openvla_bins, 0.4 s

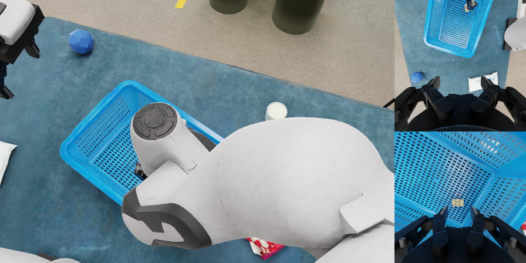R -66 122 846, 0 42 91, 99 14 -6, 48. L -319 -104 661, -1 41 91, -34 86 -39, 85. Camera 892, 0 -42 -91

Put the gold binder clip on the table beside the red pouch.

128 128 128 128 128 128 144 128 128 128 128 128 128 255
